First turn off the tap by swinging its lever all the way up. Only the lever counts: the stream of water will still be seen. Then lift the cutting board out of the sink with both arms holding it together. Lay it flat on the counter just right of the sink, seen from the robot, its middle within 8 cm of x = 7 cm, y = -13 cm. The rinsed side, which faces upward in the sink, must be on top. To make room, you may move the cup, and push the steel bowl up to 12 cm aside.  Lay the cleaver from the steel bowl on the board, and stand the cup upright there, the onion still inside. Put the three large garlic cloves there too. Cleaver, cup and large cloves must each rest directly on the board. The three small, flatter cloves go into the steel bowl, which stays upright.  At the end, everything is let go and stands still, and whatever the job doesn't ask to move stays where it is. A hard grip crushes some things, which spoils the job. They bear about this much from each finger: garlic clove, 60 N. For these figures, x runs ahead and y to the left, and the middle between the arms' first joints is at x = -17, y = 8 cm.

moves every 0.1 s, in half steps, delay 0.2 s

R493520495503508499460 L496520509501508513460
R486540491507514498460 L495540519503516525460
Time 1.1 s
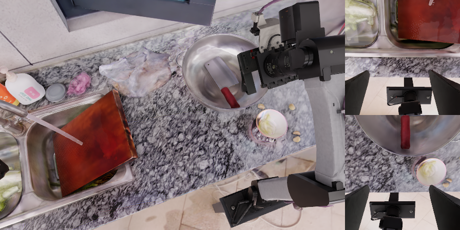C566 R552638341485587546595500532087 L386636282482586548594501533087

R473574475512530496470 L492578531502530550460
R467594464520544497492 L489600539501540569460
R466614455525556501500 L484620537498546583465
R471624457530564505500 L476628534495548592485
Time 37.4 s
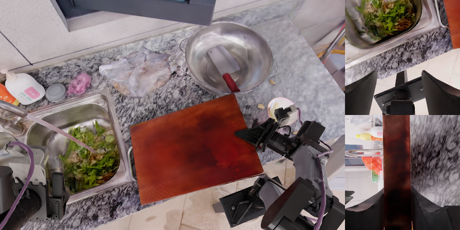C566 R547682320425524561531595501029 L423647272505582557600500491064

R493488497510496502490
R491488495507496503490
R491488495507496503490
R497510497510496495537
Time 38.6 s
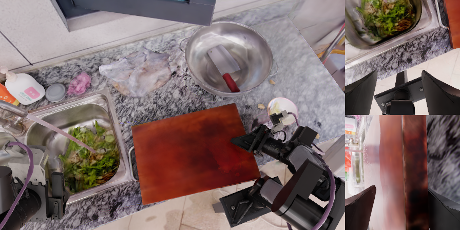C566 R551702319430540559553585506068 L423647273505582557600500491064

R561490525513502499500
R572482530513500494500
R578476532515500493500
R577444540515498493500
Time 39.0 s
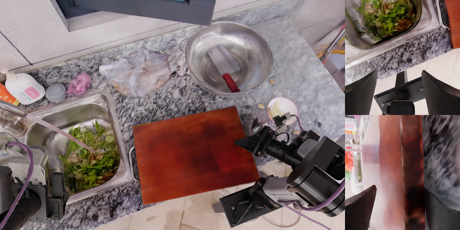C566 R557703318428539558550587504067 L423647273505582557600500491064

R569414543515498495500
R542396548506486479500
R514382546495476468500
R490368554487468461500
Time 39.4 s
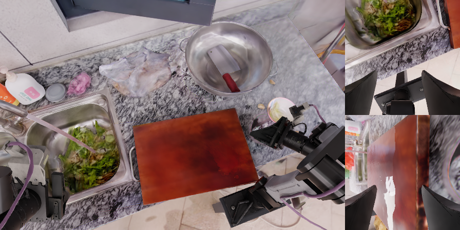C566 R567692324428536559551585510065 L423647273505582557600500491064

R482368557477468459500
R477398572475476448500
R475426587478484434500
R473474599482494425500
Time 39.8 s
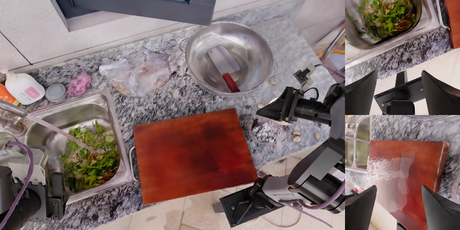C566 R564664338427551544566568531065 L423647273505582557600500491064

R481508612486504418500
R488550615491514417500
R496574616499520418500
R504610608509530433500
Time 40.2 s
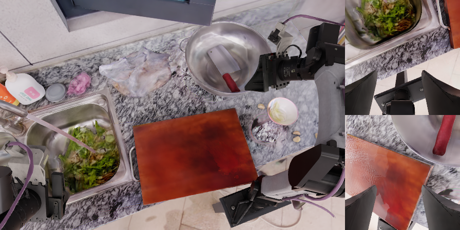C566 R553657356445574539581536546065 L423647273505582557600500491064

R508632604519538445500
R511650573509540460500
R511656549499536470500
R514630535491532479500
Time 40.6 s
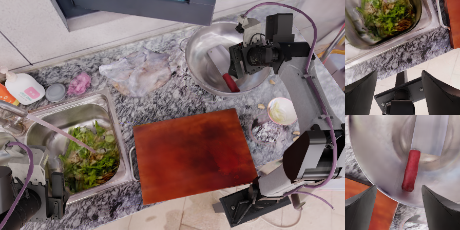C566 R549669374465576555588506547065 L423647273505582557600500491064

R516606525488526487500
R517570513488524491500
R516546502490520494500
R512536496491518495500
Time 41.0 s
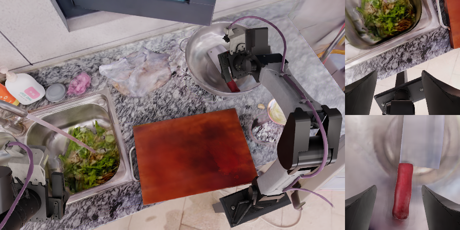C566 R548686382476578558591497541065 L423647273505582557600500491064

R512532496491516495500
R510534495491516496500
R511534494491516496500
R511530494491514496500
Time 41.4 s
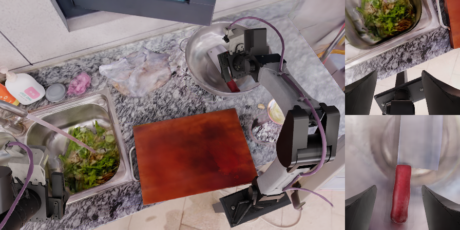C566 R548687382477578558592497540065 L423647273505582557600500491064

R510520497494510498500
R506508500499506497500
hold
hold
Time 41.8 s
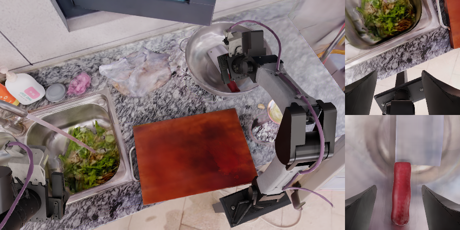C566 R549690381482580557594497534065 L423647273505582557600500491064

hold
hold
R497520507500502500487
R496540516502506501487
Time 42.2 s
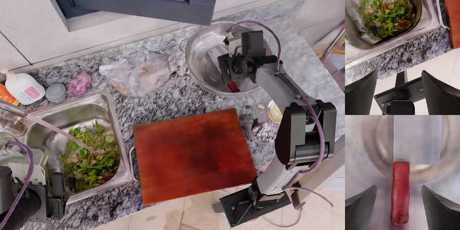C566 R550690381482580557594497534065 L423647273505582557600500491064

R499558515497506501492
R503566508496506500500
R504556506
R506548507
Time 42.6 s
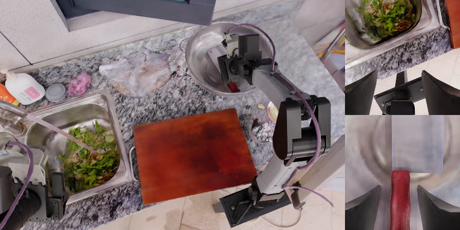C566 R549697384483579559595497532053 L423647273505582557600500491064

R505528504
R504514500
R504502500
R506500502
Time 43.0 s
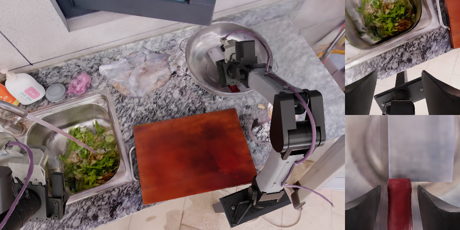C566 R549704385484580558595497531052 L423647273505582557600500491064

R506500502
R504500501
R504500501
R504500501
R504500500
hold
R502500501500500500460
R502500501500500500460
R500500500500500500466
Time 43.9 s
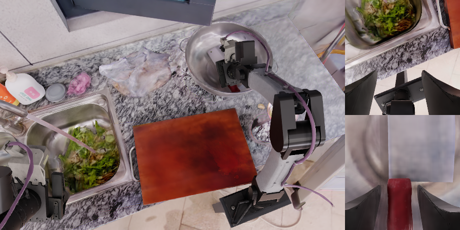C566 R549704385484580558595497531035 L423647273505582557600500491064

R500500500500500500471
R500500500500500500471
R500500500500500500471
R497482507
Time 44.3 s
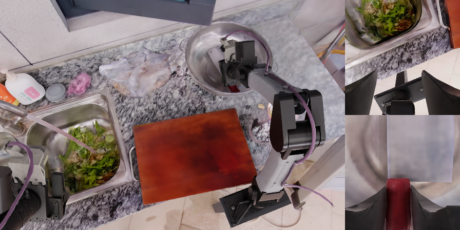C566 R549704385484580558595497531030 L423647273505582557600500491064

R495464513
R494434521
R493406534
R493376540514500503490
R492348548526498506490
R495320535541496509490
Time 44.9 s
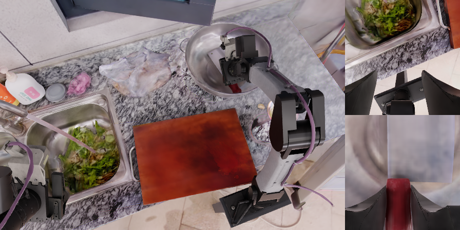C566 R549700383485585551595499531030 L423647273505582558600500491064

R496296516554494514490
R497294458547484512490
R500314406531474508490
R486368362514460503490
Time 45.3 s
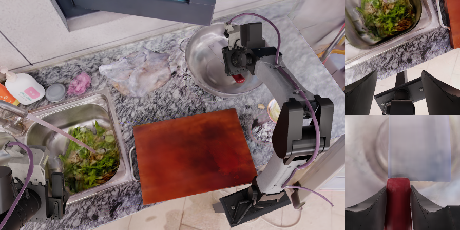C566 R549683385482579559595498531030 L423647273505582558600500491064

R469406351508450501490
R443436346505430504490
R428446346506416507490
R405466350509404510490
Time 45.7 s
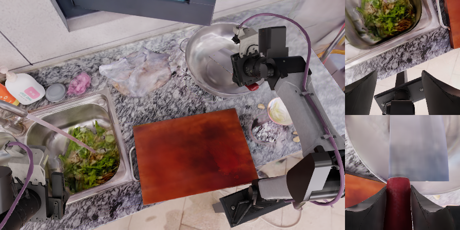C566 R548667358470580553588501547030 L423647273505582558600500491064

R391484353510398514490
R393514371509406516490
R399538389509416516490
R406566409507426515490
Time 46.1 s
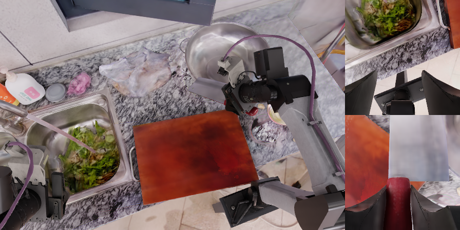C566 R535669334449581530559507581030 L423647273505582558600500491064

R412574428506432517490
R419576437504438517490
R423580443502440518490
R443574459501458515490
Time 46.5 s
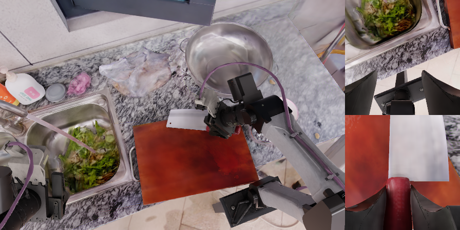C566 R524684322441580511532510594030 L423647273505582558600500491064

R463570467499472513490
R481554471497484507490
R488542474496488505490
R491520477496490505490
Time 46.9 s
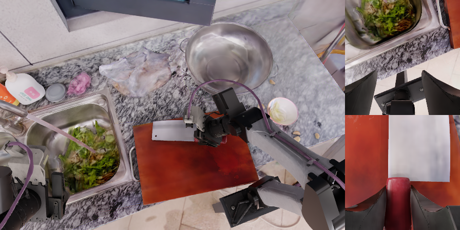C566 R516699318435576502514509599030 L423647273505582558600500491064

R493508480496490505490
R491498484498492506490
R490496488498492506490
R490496488498492506490
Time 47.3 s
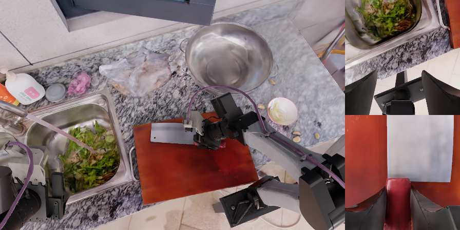C566 R516702317435576501513510599030 L423647273505582558600500491064

R490494488498492506490
R490494488499492504490
R491494490500494504490
R493494495500496504490
R496494500
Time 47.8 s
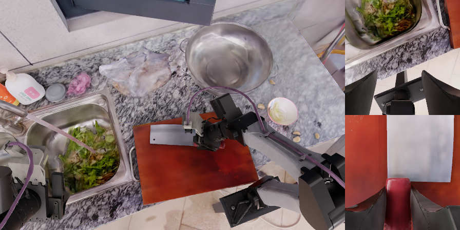C566 R516702315435576498511511599030 L423647273505582558600500491064

R497492503
R497494503
R497494503
R496494505
